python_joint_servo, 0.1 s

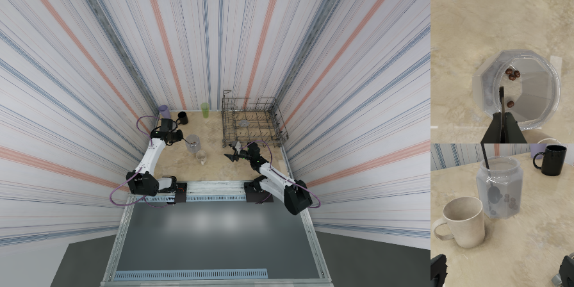R joints 26 53 18 15 -37 -12, 220 -87 178, 42 86 -28, 90 -44 -1, 80. L joints -7 72 65 -50 10 -23, 312 240 210, 51 -22 -83, 14 -93 33, 3. Camera -167 -2 954, 49 0 -87, -1 -100 -1
right.servo_j([0.459, 0.922, 0.319, 0.254, -0.637, -0.201])
right.gripper.move(0.080)
left.servo_j([-0.114, 1.250, 1.132, -0.879, 0.179, -0.401])
left.gripper.move(0.003)

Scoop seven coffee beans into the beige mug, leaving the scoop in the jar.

left.servo_j([-0.100, 1.209, 1.118, -0.831, 0.218, -0.378])
left.gripper.move(0.000)
